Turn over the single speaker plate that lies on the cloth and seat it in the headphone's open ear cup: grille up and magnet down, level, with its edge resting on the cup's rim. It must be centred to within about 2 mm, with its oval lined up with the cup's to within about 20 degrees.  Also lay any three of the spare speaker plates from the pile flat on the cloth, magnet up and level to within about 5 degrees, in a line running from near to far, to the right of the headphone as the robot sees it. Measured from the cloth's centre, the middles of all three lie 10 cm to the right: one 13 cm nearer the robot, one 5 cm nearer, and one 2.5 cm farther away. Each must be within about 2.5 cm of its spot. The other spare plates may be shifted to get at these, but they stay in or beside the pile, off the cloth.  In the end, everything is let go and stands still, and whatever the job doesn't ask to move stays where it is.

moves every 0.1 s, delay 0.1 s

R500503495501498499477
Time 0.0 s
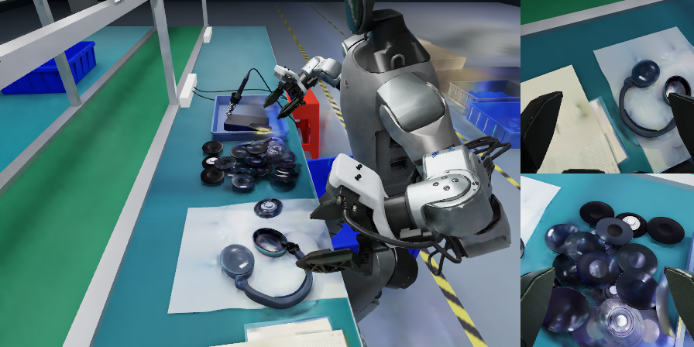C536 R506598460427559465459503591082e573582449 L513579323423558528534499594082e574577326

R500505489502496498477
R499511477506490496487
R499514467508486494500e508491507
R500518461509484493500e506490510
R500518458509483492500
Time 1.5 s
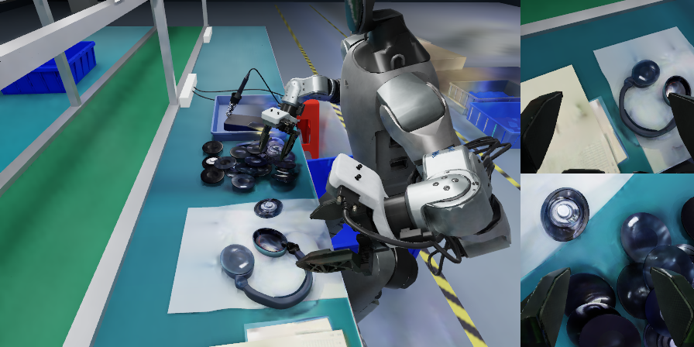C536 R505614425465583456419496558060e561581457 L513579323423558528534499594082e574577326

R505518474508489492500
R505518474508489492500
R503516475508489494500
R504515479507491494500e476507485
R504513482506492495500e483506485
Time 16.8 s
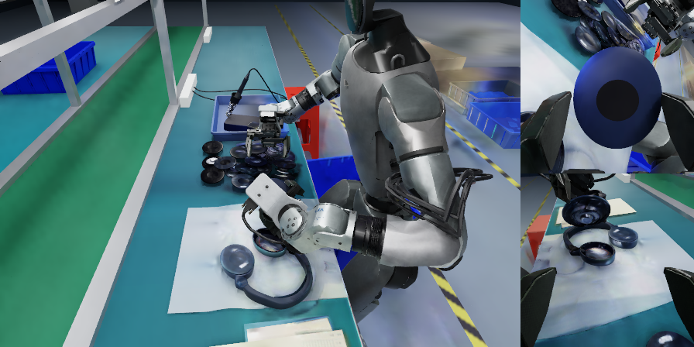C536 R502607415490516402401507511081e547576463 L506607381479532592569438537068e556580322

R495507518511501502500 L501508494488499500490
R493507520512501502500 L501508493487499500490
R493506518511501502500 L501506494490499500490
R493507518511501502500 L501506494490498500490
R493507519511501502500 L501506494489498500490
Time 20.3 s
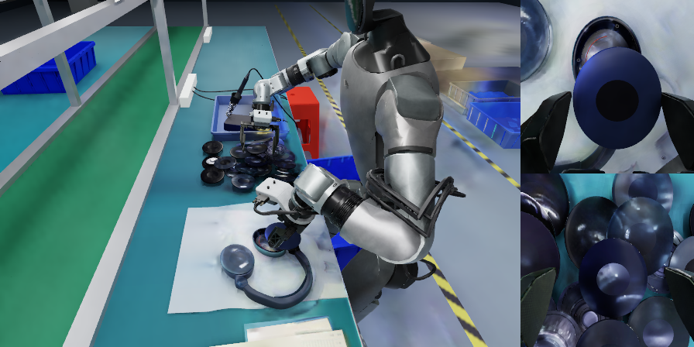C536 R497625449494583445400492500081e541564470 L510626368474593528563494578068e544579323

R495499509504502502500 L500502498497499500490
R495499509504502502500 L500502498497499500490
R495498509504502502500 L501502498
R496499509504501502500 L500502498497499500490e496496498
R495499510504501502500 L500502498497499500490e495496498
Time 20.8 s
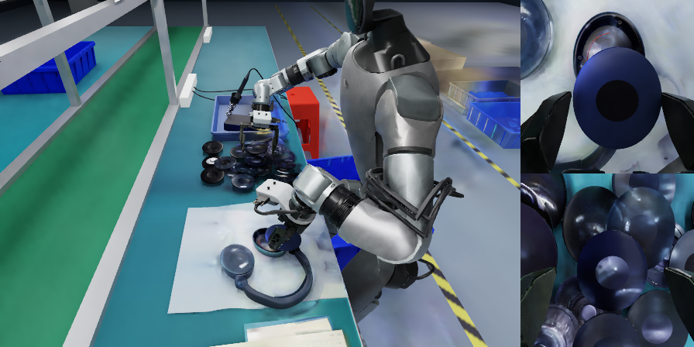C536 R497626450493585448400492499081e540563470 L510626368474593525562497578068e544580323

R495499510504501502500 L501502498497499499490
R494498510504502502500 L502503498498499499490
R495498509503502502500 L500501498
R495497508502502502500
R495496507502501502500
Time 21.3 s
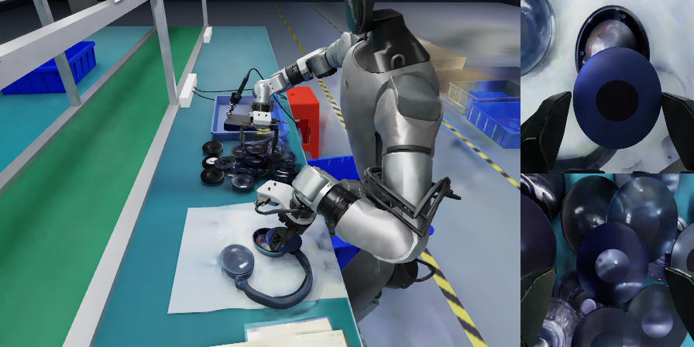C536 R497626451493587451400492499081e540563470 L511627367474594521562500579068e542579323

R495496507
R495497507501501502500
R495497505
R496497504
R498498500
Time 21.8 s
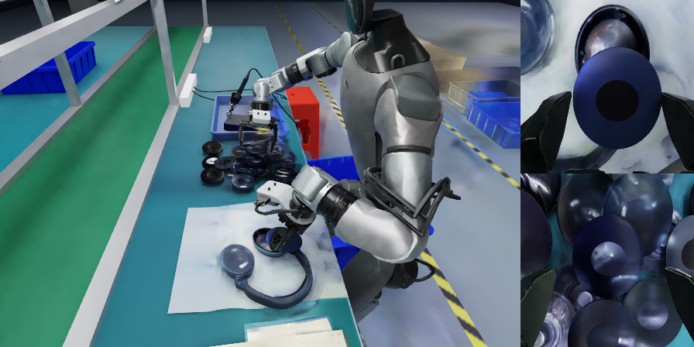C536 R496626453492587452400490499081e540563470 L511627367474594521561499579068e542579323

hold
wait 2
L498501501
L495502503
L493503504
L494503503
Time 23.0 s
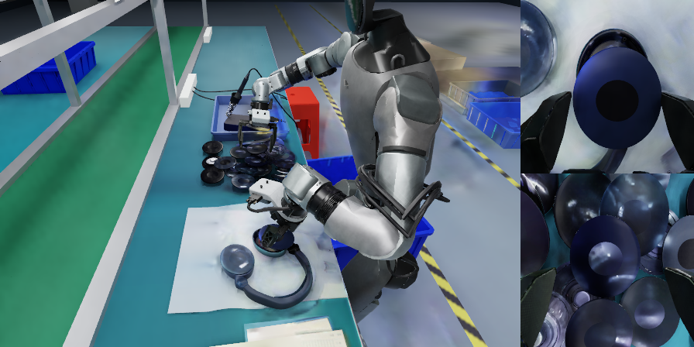C536 R495625453491587452401490499081e540563470 L507628370474594522561499579068e539580325

L497503501499501500490
L496503502
L497503502e494497499
L498503501e495496499
L498502501500501500490
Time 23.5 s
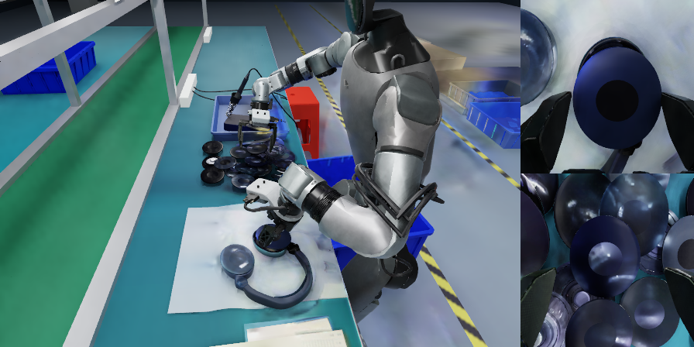C536 R495625453491587452401490499081e540563470 L505629370474594521562500579068e537581326

L498502502
L497502502
L497503501
L498504501
L498504501
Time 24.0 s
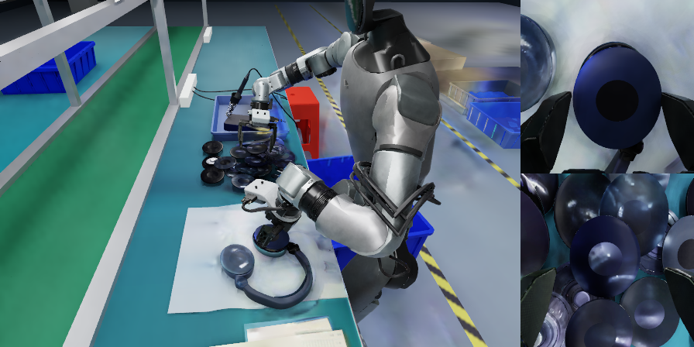C536 R495625453491587452401490499081e540563470 L504629371474594522562499578068e536580327

L497503501
L498503501
L498503500
L499502501
hold
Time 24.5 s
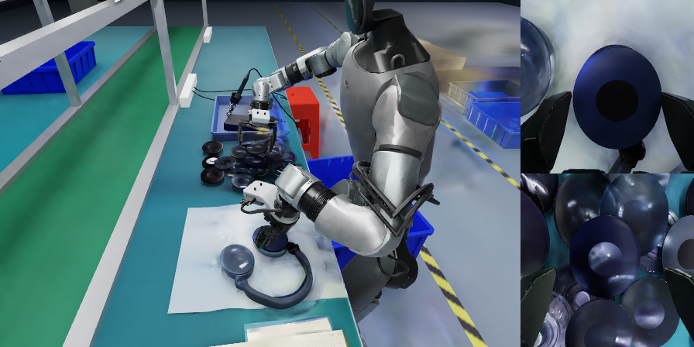C536 R495625453491587452401490499081e540563470 L504631371474594522562499578068e536580327

hold
hold
hold
L499501499
hold
hold
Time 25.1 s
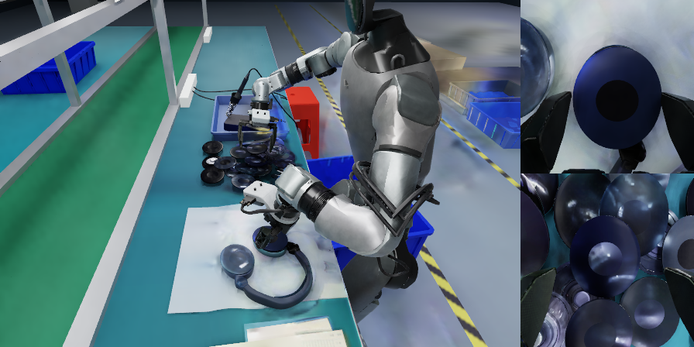C536 R495625453491587452401490499081e540563470 L504631371474594522563499578068e536580327

hold
hold
hold
L500500500500500501514
L500500500500500501511
L500500500500500500510
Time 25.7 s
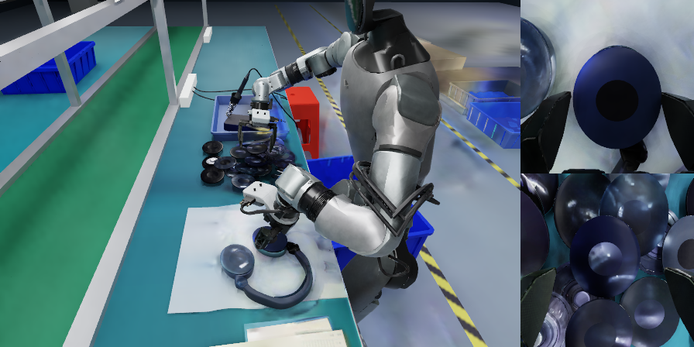C536 R495625453491587452401490499081e540563470 L503631371473594521562500578073e536580327

hold
hold
hold
L500497500
L500494500
L500490500
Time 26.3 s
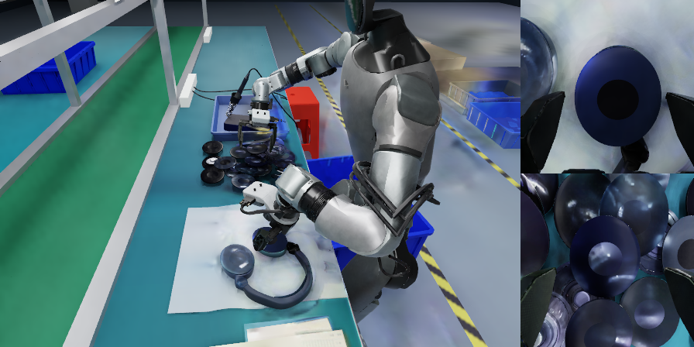C536 R495625453491587452401490499081e540563470 L503631371473594521563500578078e536580327

L499487501
L500487501
L500489501
L500493500
L500496501
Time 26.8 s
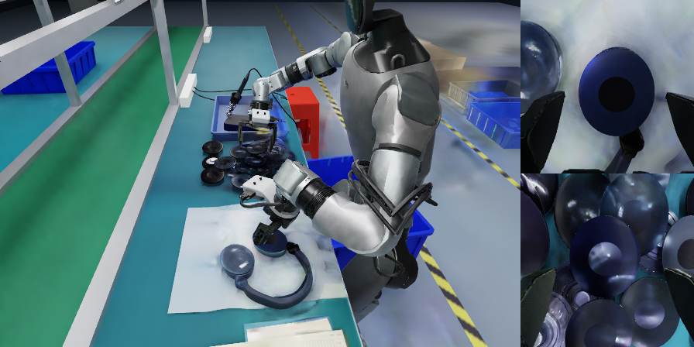C536 R495625453491587452401490499081e540563470 L503627371474594521562500578078e535579327

L499498501
L499498501
hold
hold
hold
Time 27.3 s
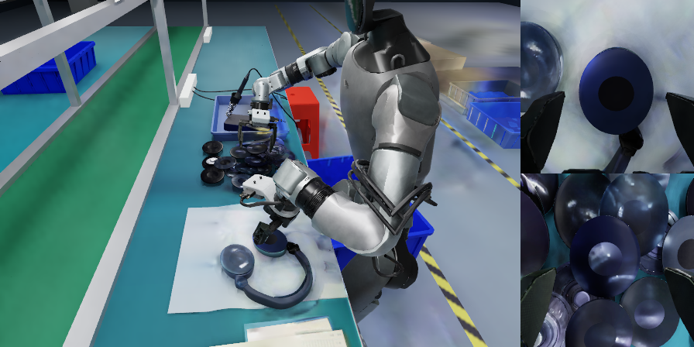C536 R495625453491587452401490499081e540563470 L503626371474594521562500578078e534579326

hold
hold
hold
R501505500 L500498500503500501480
R502509500 L501497501505500501480
R503514499 L500494501510500501488
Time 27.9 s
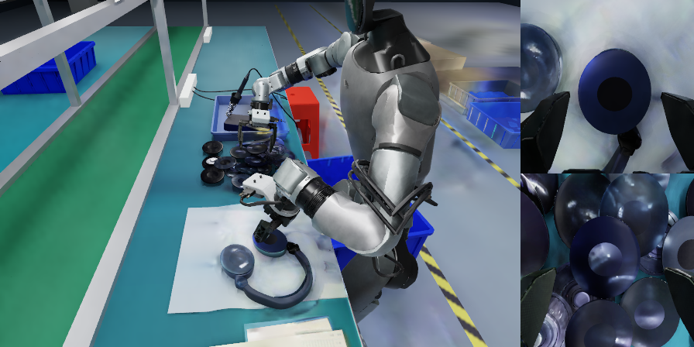C536 R495626453491587452401490500081e540563470 L504626371474594523563498578065e535579326

R504518498 L499492502513500501500
R503516498 L498492501512499501500
R502515498 L498489504515499502500
R502513498 L499487505519499502500
R501512496 L499485504522499503500
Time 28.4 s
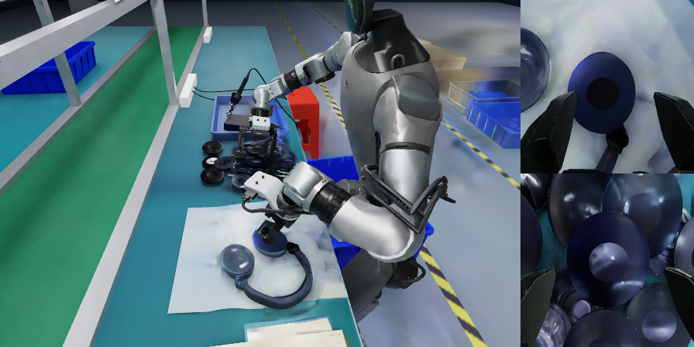C536 R495631452491587452401489500081e539566468 L505623372475588541562483576059e541576321

R501511497 L497483505523500503500
R501509497 L495482505523500504500
R502508498 L496483504523500503500
R503506498 L497484502523499503500
R502504498 L497484502522499503500
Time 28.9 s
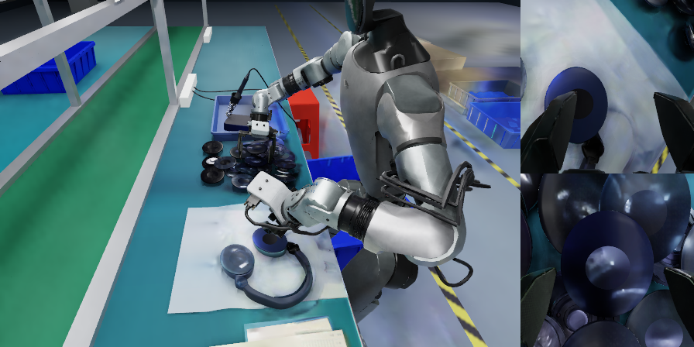C536 R495634451491587452401489500081e537568466 L506616375473568568562458566059e550572317

R502503498500499499460 L497484501522499503500
R502503498500499499460 L498484501522499503500
R503503498500499499460 L499485501522499502500
R503503498500499499460 L500485501522499502500e513510507
R503503498500499499460 L501486500521499501500e511512508
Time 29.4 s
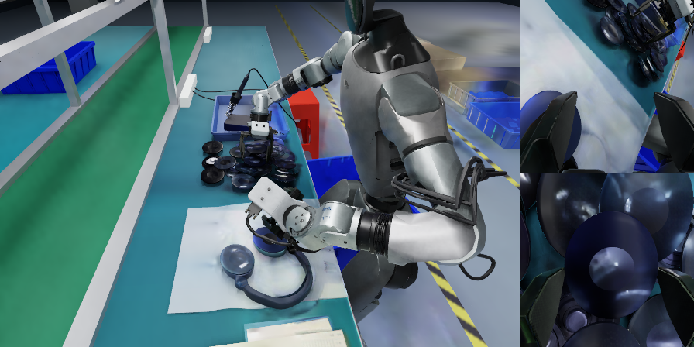C536 R495634451491587452401489500068e537569466 L506610377471544585563441551059e556572317

R503502498 L502488500520499501500
R502502498 L501493498513500501500
R502498498 L502493499514500501500
R502494499 L503491500517500500500
R501488499 L504489501519500500500
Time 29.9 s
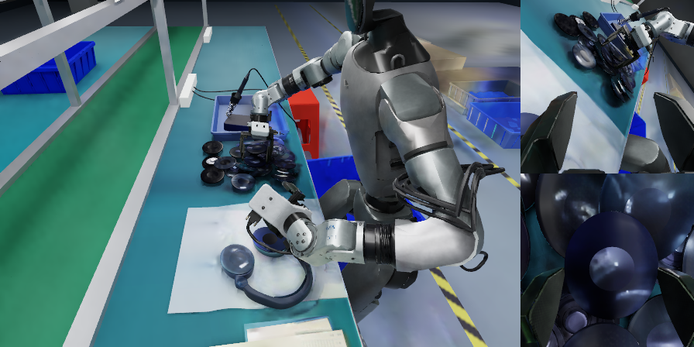C536 R495634451491588452401490499068e537568466 L506604378470515594564430532059e559577320

R499482500 L505489501519500499500
R495481502 L504492500515500499500
R494482502 L504492501516500499500
R493484502 L504491501517500500500
R494487503 L504492501515500500500
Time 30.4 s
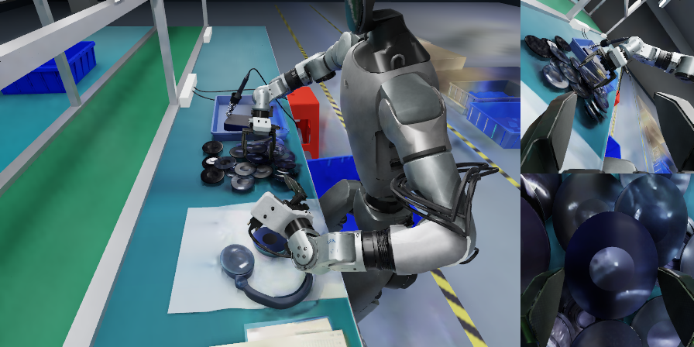C536 R497630450494587452400492498068e539566468 L506599378470490595564425513059e560581324

R494491502 L503495500510500499500
R495494503 L503498500506500499500
R495494504 L503500500503500499500
R495494504 L503501500
R495494504 L503501500
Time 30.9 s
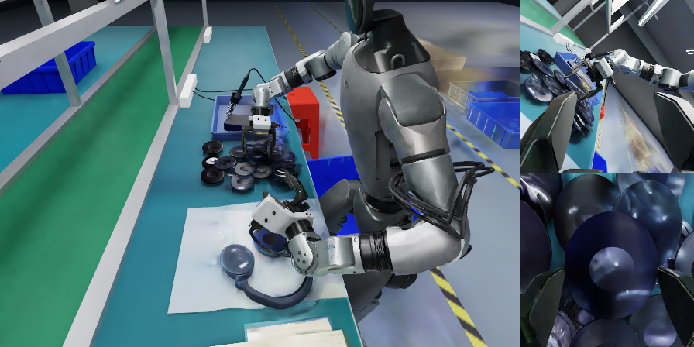C536 R496628450494587452400491498068e540565469 L507596379469479593565424504059e560583326

R496496502 L503502500
R498498501 L503502500
R499499501
hold
hold
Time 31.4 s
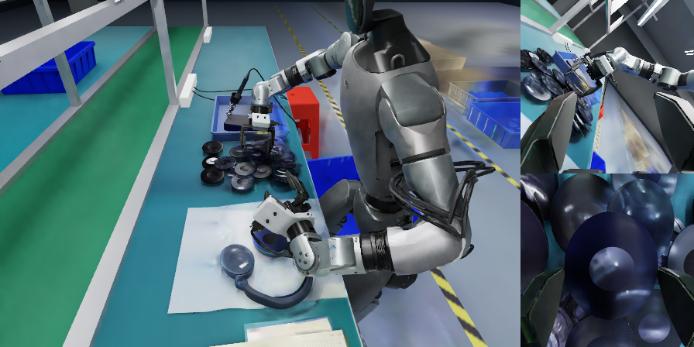C536 R496627450492587452400490499068e540564469 L507596379469479593564424504059e560583326

hold
R500498496497500499490
R501497491494501499490
R503493480488501497490
R505490470483501497490
R506487462479500496490
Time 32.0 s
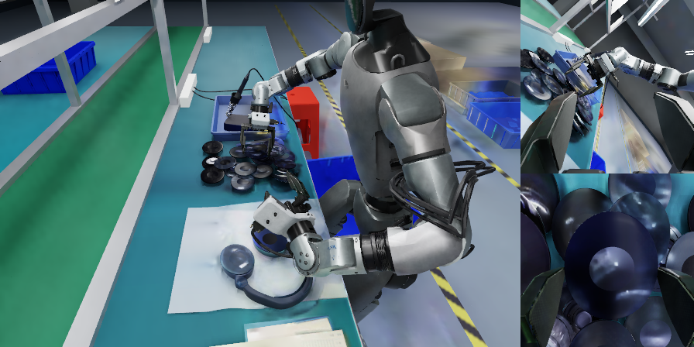C536 R496626447493583445400492501068e540565469 L507597379469479593564423504059e560583326

R506486459478500496490
R506485458477500496490
R507485458477500496490
R507485459476500496490
R507484458476500496490
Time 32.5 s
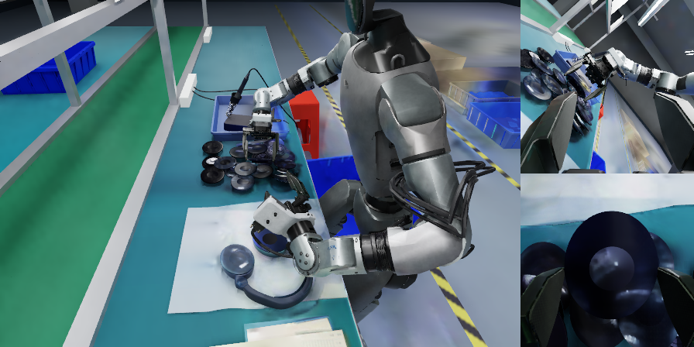C536 R498621433496565424400499504068e541568467 L507597379469479593564423504059e560583326

R507484459476500495490
R507484460477500495490
R507484459477500495490
R508485459477500495490
R510485459477500495490
